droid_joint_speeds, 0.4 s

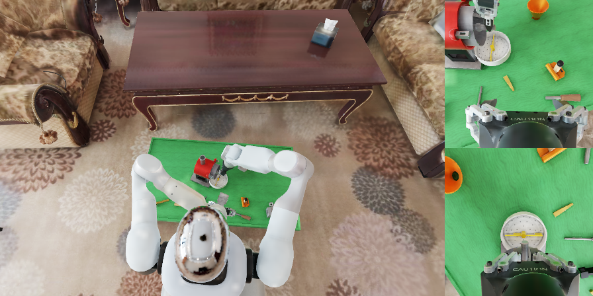R joints 48 76 -109 85 -85 32 16, 514 -10 335, 9 23 -97, -95 33 -1, 14. L joints -24 -74 83 -126 -135 -13 -81, 314 -39 350, 42 -11 -90, -28 -96 -1, 101. Camera -85 -34 1651, 51 2 -86, 8 -100 2

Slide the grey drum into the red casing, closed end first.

[0.02, 0.02, -0.04, 0.00, 0.03, -0.03, 0.00, 1.00, 0.00, 0.00, 0.00, 0.00, 0.00, 0.00, 0.00, 0.00]
